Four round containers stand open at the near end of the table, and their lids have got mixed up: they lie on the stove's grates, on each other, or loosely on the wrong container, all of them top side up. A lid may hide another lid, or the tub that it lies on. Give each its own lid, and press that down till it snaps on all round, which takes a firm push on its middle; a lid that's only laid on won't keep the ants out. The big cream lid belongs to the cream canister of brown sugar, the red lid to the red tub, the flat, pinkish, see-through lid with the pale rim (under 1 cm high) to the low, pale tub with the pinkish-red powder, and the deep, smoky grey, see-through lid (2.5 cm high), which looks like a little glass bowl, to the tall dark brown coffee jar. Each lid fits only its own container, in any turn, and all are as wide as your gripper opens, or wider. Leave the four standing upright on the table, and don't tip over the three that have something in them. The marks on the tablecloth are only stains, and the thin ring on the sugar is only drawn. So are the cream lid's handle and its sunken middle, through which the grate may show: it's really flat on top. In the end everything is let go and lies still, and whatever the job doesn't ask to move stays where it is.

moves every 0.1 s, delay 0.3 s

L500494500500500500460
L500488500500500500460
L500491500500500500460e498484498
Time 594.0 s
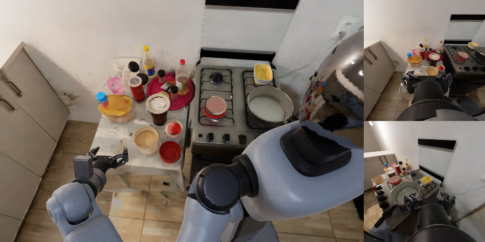C558 R650686415446559560574499568102e696650281 L434688337503560580600501496102e486651206

L501497501500500500460e499485497
L500501500499500500467
L501500501500501500481
L500500500500500500493
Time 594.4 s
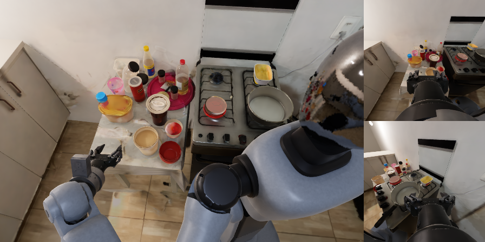C558 R650686415446559560574499568102e696650281 L434685337503560580600500497047e485649205

hold
hold
hold
L499502501500500501500e499500500
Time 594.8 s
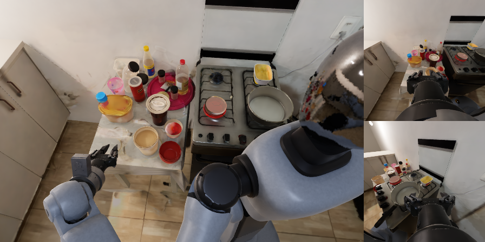C558 R650686415446559560574499568102e696650281 L434685337503560580600500496028e485648205

L494509505498500503500e493499503
L489520511496501505500e484499507
L484528518495502508500e475498511
L479535523495502511500e470497515
L478540528494503513500e465496519
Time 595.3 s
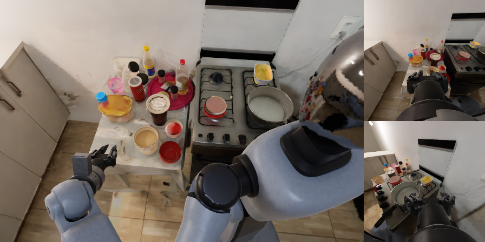C558 R650686415446559560574499568102e696650281 L432689339500563578600505496028e481647207

L479543531493504515500e461495524
L480543536493506518500e458494529
L483542539494508521500e457493534
L488539543496511523500e458491539
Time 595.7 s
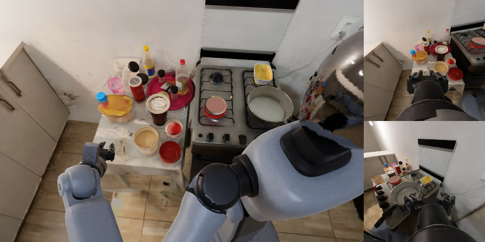C558 R650686415446559560574499568102e696650281 L422705350490568572597524491028e467645215

L496535546497513524500e459490543
L503530548499515524500e461488548
L514524549501519524500e464487551
L522521546502521524500e469486553
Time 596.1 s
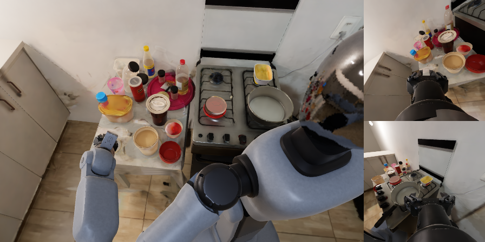C558 R650686415446559560574499568102e696650281 L415721368476567571580555476028e450642231

L532517543504522522500e473486554
L540513538505523520500e478486554
L547511531505524517500e483486552
L551510524506524514500e488487550
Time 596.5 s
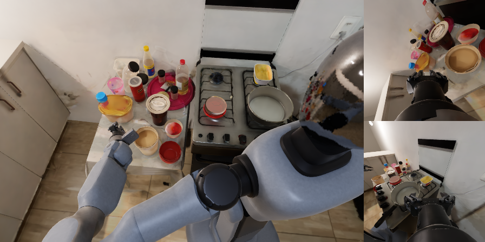C558 R650686415446559560574499568102e696650281 L425728389477553581545580460028e437636252

L548506516506523512500e492486546
L546508508504521510500e495488541
L540505503504519507500e497489535
L534504500503516505500e499491529
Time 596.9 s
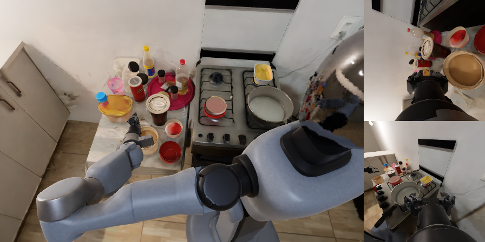C558 R650686415446559560574499568102e696650281 L446731400497542591511590459028e431631273

L523504498502511504500e500494521
L514502499501506502500e500497512
L504502499e500499505
hold
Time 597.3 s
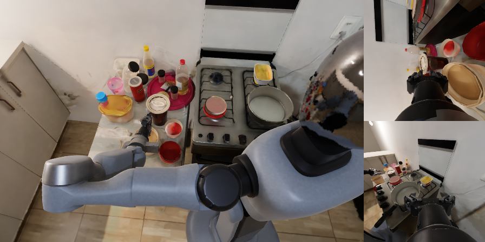C558 R650686415446559560574499568102e696650281 L460732401515537592494593463028e430627285

hold
hold
hold
L501503505
